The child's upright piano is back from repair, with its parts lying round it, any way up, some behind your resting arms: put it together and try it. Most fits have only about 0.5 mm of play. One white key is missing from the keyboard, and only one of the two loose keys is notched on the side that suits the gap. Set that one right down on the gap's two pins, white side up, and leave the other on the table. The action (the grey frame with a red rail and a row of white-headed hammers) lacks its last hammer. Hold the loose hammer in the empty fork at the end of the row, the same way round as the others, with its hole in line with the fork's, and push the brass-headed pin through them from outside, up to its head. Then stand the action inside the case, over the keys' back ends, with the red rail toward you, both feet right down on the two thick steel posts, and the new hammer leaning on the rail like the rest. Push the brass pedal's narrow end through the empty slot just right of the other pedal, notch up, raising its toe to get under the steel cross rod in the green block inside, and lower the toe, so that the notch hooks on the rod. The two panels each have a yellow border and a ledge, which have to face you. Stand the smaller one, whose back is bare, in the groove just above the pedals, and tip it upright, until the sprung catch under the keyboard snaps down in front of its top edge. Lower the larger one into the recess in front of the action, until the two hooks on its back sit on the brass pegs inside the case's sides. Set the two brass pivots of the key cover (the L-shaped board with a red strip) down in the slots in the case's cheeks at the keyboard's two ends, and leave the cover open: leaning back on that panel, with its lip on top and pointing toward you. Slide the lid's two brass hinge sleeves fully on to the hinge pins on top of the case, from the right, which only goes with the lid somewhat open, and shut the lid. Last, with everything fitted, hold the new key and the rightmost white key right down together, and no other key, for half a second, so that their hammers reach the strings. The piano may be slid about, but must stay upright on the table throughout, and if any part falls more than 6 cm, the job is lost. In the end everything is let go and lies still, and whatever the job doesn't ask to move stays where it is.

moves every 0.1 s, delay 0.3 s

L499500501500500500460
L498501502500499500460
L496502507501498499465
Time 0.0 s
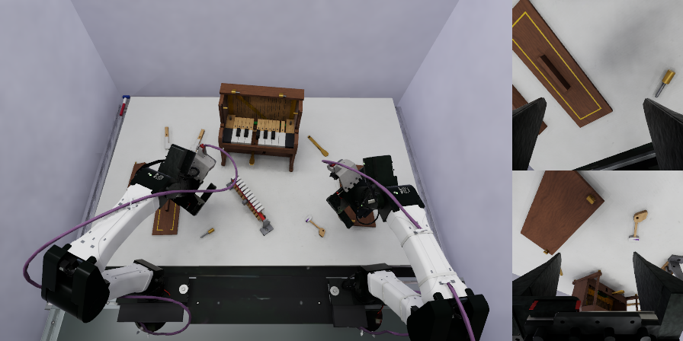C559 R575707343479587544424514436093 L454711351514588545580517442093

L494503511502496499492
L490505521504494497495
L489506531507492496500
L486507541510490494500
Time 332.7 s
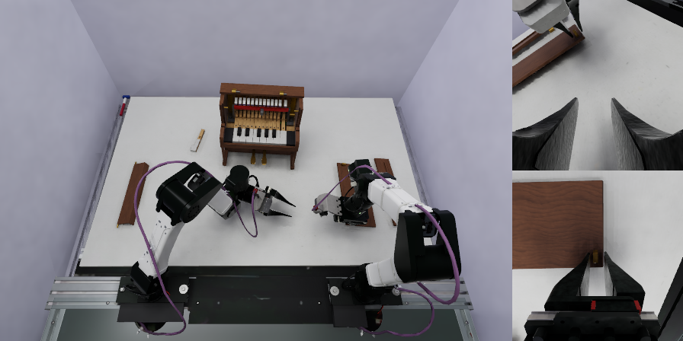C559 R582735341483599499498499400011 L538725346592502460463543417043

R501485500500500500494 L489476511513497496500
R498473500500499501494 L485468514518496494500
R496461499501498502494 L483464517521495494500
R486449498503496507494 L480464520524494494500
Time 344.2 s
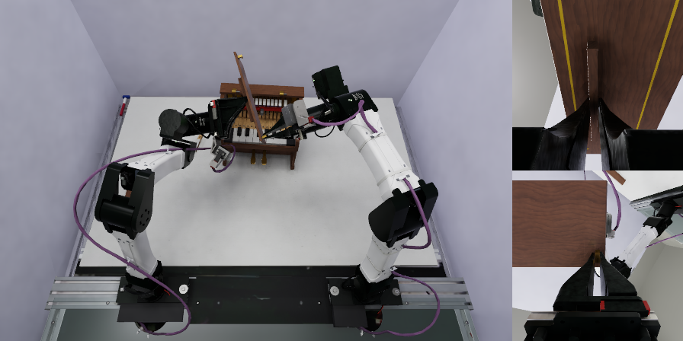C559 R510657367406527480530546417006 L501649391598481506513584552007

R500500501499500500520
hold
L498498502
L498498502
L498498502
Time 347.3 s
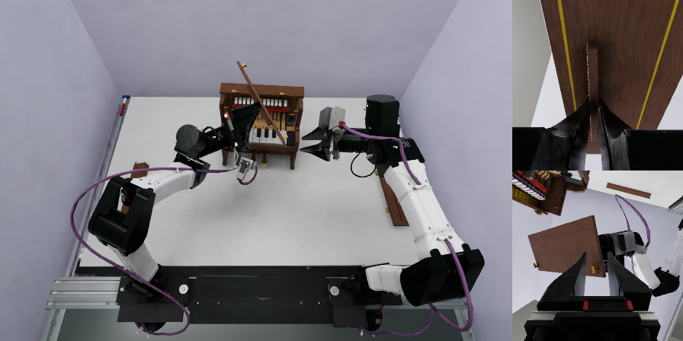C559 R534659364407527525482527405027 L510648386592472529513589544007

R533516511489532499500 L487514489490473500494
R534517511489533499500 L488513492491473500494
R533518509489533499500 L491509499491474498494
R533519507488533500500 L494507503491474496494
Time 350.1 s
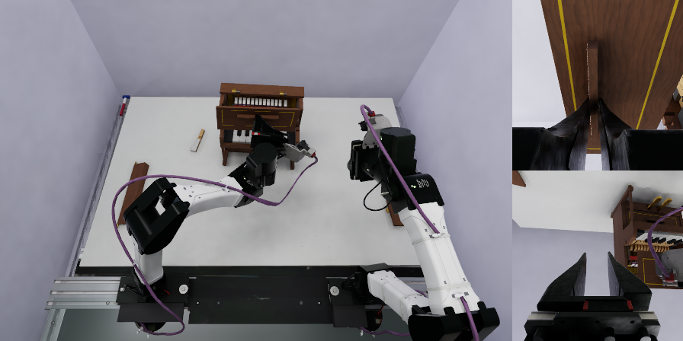C559 R571674362484559579402499481027 L509669397514499599494600502007

R499498501 L510492506502506494494
L510492505502506494494
L510492505502506494494
L509491505502506494494
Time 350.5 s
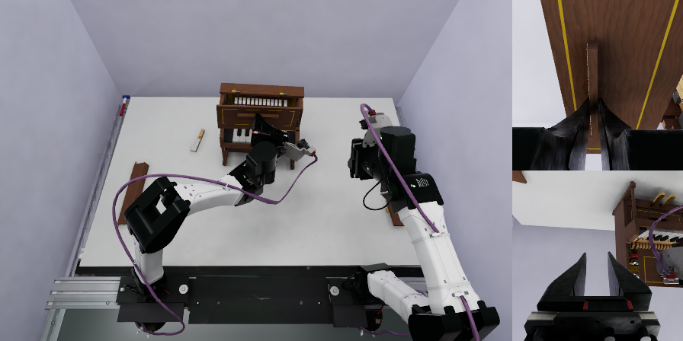C559 R571673363485558580402499482027 L509670398514499599494600502007

L508491504502505495494
L506493502502504496494
L504496501502503498494
L503499500
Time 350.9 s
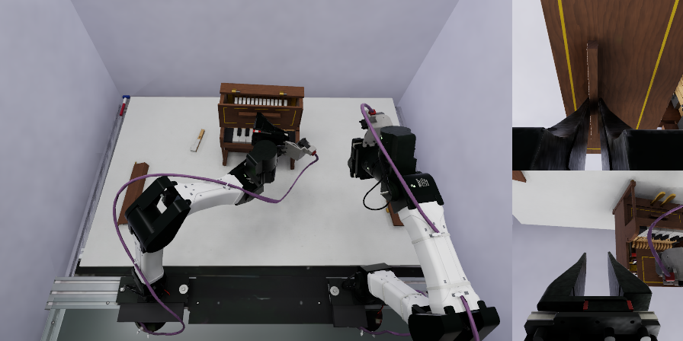C559 R571673363485558580402499482027 L510669399517498599497600503007

hold
hold
L498499500
L498500500
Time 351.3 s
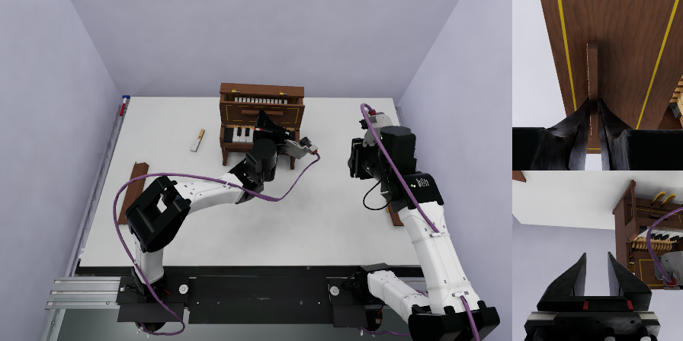C559 R571673363485558580402499482027 L512668399520496598499600504007

L498501500
L498501500
L498501499
L499502499
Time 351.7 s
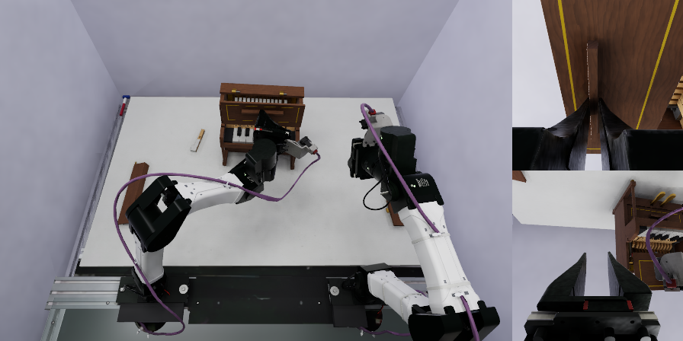C559 R571673363485558580402499482027 L512667399520495598500600505007

L499502499
L499502499
L499502499
L499501499
L499502499
L499502499
L499502499
L499502500
hold
L500502501
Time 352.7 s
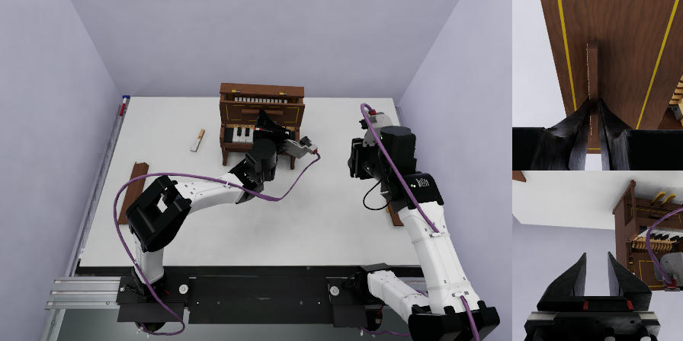C559 R571673363485558580402499482027 L512667399520495598500600505007

L500503503
L500505504
L500507506
L499509508499501500494
L500511509
L501510509
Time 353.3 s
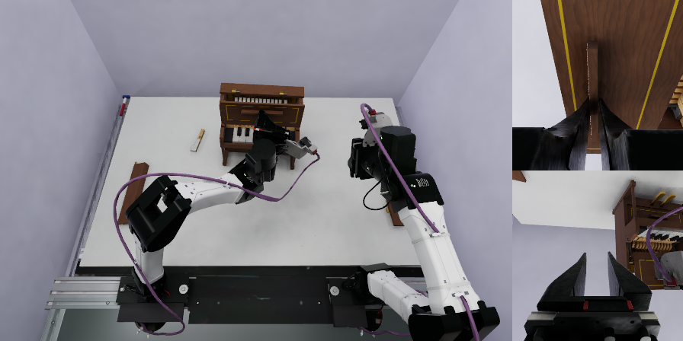C559 R571673363485558580402499482027 L512668400520495598500600505007

L503511509
L505511508499504500494
L505510508500504499494
L504508508500504499494
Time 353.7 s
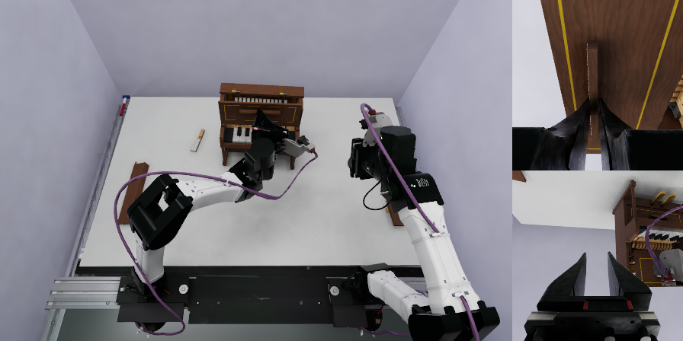C559 R571673363485558580402499482027 L510670402518496598499600504007

L505509508500504498494
L505510508500504499494
L505510508500504499494
L505508507500504498494
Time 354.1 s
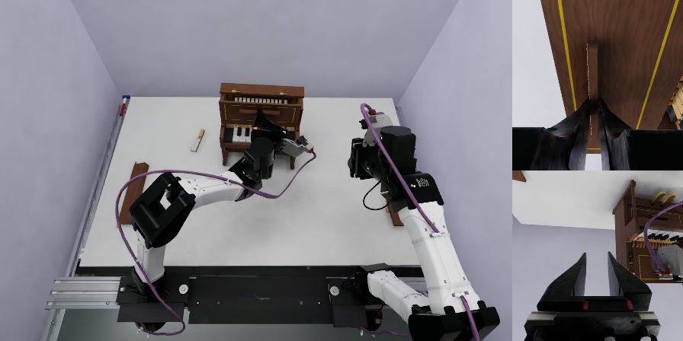C559 R571673363485558580402499482027 L510672404520497598498600504007

L504506506500503498494
L504505505500503498494
L504504504500503498494
L504504504500503498494
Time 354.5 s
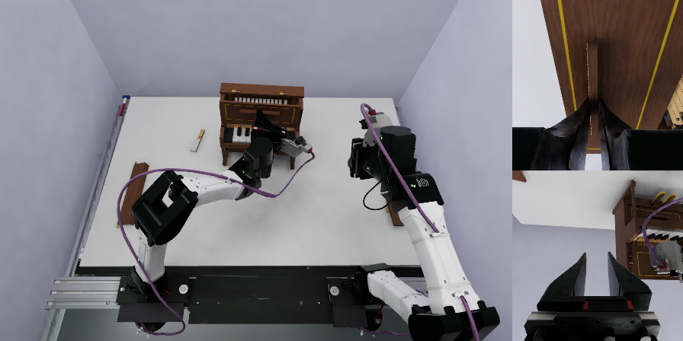C559 R571673363485558580402499482027 L510674405521497598497600503007

L504503504500502498494
L504503504500502498494
L504503504
L504502504500502498494
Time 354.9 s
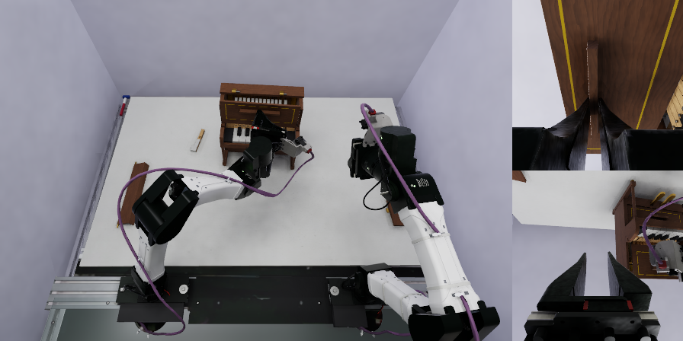C559 R571673363485558580402499482027 L510675406522497598497600503007

L504501503500502497494
L504500503500502497494
L504500503500502497494
L503498502501502497494
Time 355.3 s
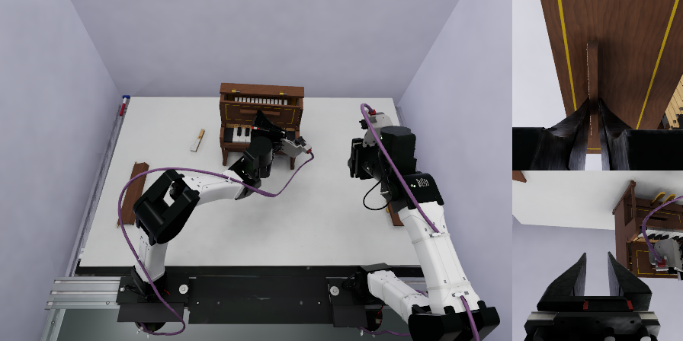C559 R571673363485558580402499482027 L510676406522498598497600503007

L503497501
L503497501
L502497501
L500496500
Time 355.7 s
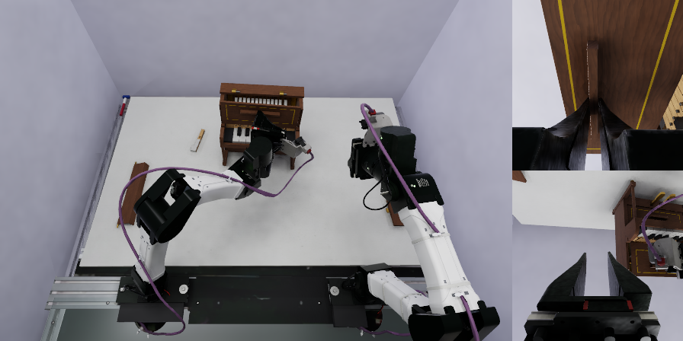C559 R571673363485558580402499482027 L511676407523498597498600503007

L499495500
L499496500
L499496500
L499497500
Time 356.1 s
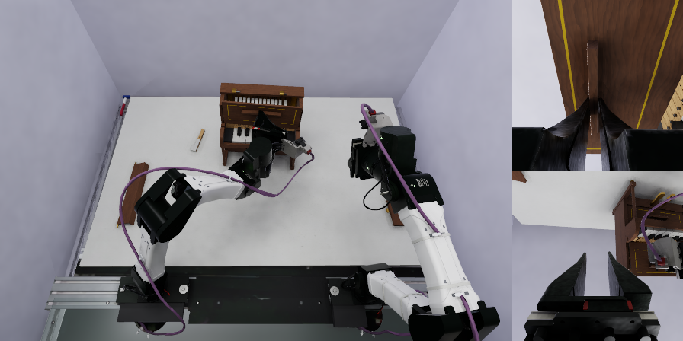C559 R571673363485558580402499482027 L512677407524497597499600503007

L499498500
L499498500
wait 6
L498499500
L498500500
L498499500
L497499500
L497499500
L497499500
L497499499
L498499499
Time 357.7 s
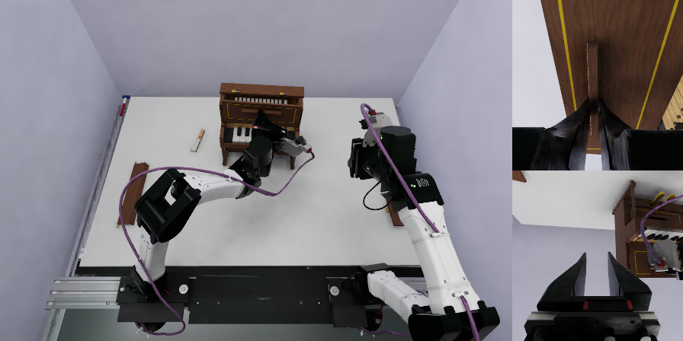C559 R571673363485558580402499482027 L511676407524497597500600504007

L498499498
L497499499
L497499498
L497499498
L497499498
L498499499
L498499499500499501494
L498499499
L499499498
L501499498
L501499498
L501499499
L501499499500498500494
L501499500
L502499500
L501499501500497500494
L501500502500497500494
L500499502500496500494
L500499503500496500494
L500499503500496500494
L499499503500496500494
L499500503500496501494
L500503503499497501494
L501506503499498502494
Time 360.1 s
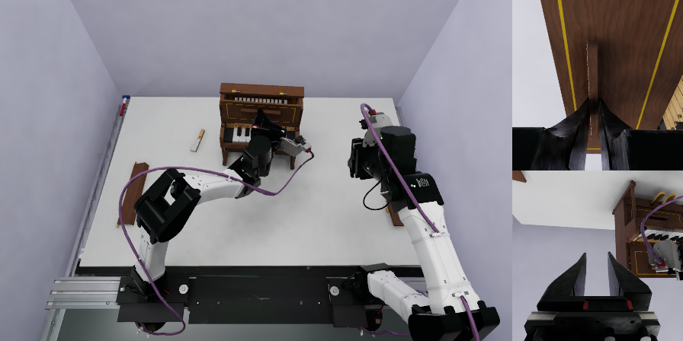C559 R571673363485558580402499482027 L511675408523496597500600504007

L502509502
L503510501498501503494
L503510501498501502494
L502509500
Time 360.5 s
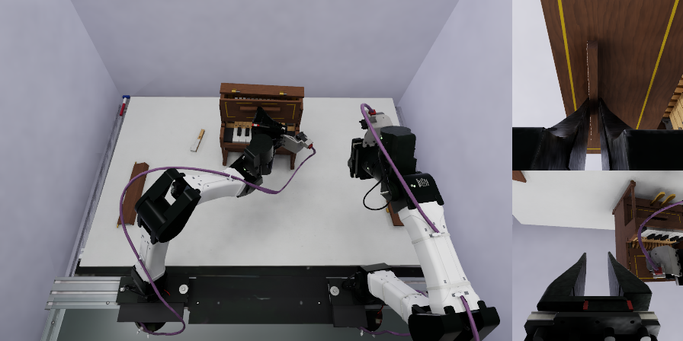C559 R571673363485558580402499482027 L511673408520495598502600505007

L502508500
L502507500
L502505500
L502504500
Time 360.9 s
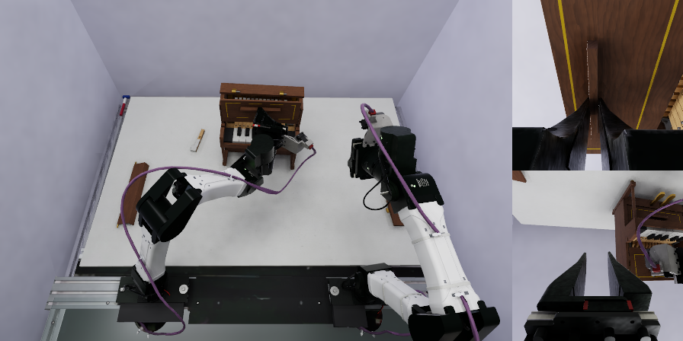C559 R571673363485558580402499482027 L511674408519495598500600505007

L502504500
L501503500
hold
hold
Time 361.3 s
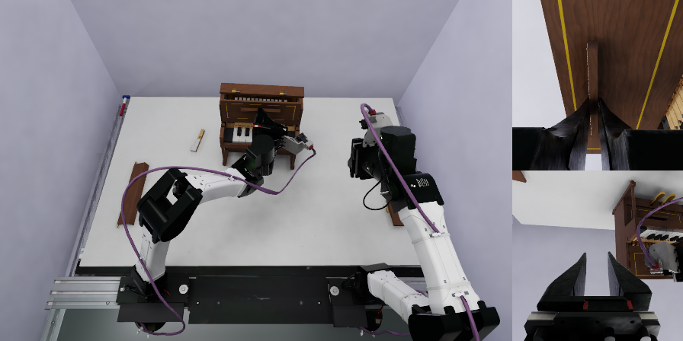C559 R571673363485558580402499482027 L511675408519497598499600504007

hold
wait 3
L500501499
hold
L500501500
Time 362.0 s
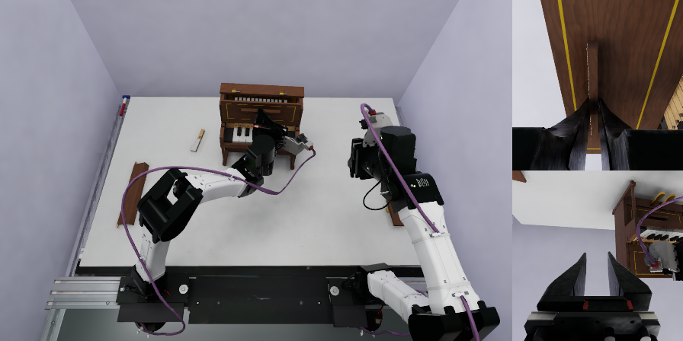C559 R571673363485558580402499482027 L511676408520497598499600503007

L500501500
L500501500
L500502500
L501502500
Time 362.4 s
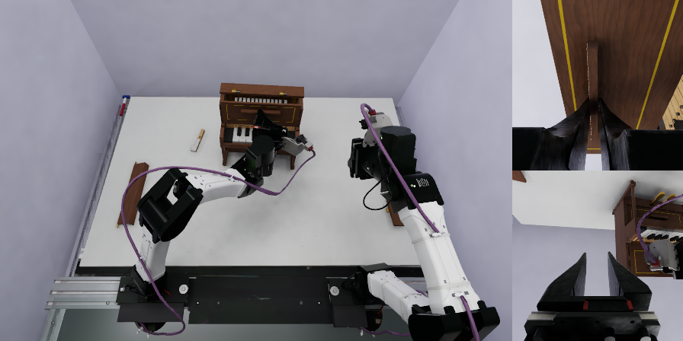C559 R571673363485558580402499482027 L511677408520498598499600502007

L501503500
L501504500
L501504500
L501505500
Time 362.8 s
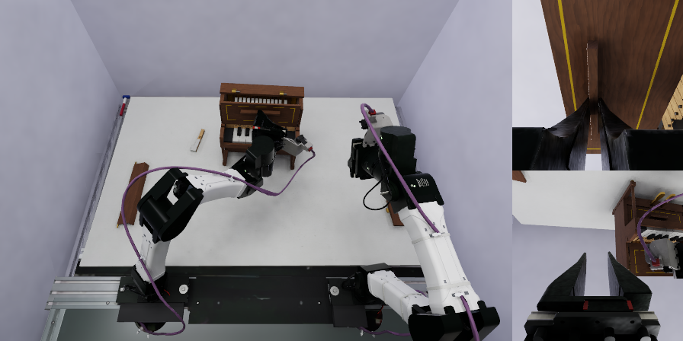C559 R571673363485558580402499482027 L511677408520498598499600503007

L501506500
L501506500
L501507500
L501507501
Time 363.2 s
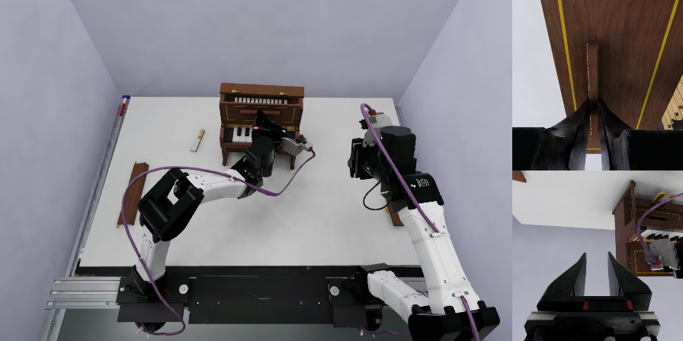C559 R571673363485558580402499482027 L511677408519497598500600503007

L501507501
L502507501
L501507500
L501506500
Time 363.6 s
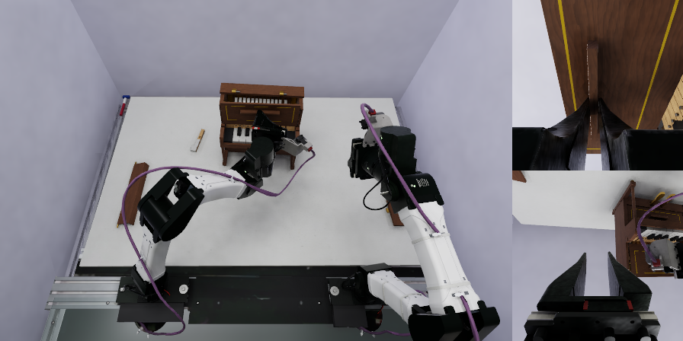C559 R571673363485558580402499482027 L511677408519496598500600504007

L501506500
L500506501
L498506502
L498505503
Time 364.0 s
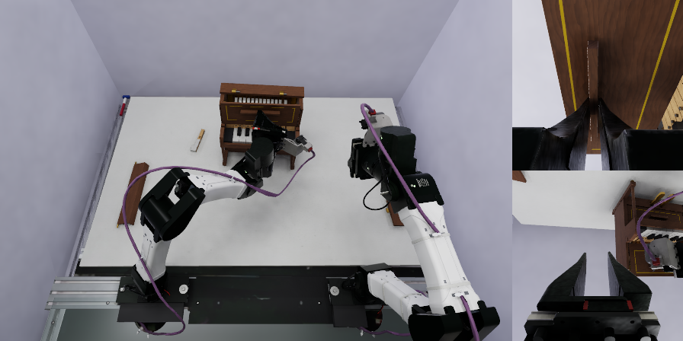C559 R571673363485558580402499482027 L511677408520495598500600505007

L498505503
L498505503
L498505504
L498505504
L498505504
L498505504
L498505505
L498505505
L498505505
L497505505
L497504505
L496503505
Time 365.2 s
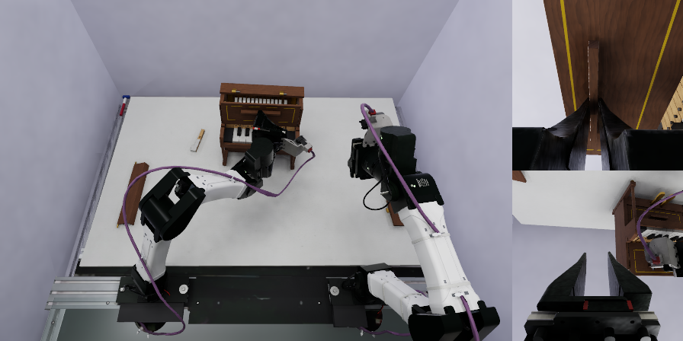C559 R571673363485558580402499482027 L511677408520495598500600505007

L496503504
L496502504
L496502504
L496503505
L496502504
L496502504
L496503504
L496503505
L496502504
L496502505
L496502505
L496502504
L496502504
L496502504
L496502504
L496502504499499499493
L497503503
L497503503500500498493
L497503502
L497503502
L497503502500501497493
L498503501
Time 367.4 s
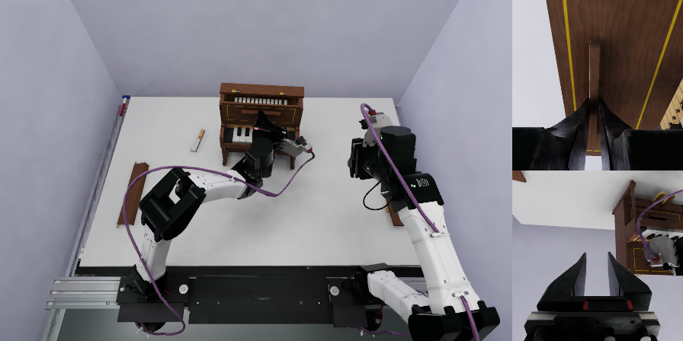C559 R571673363485558580402499482027 L511678408521496598499600505007

L498503501
L498502501
L498503501
L498503501
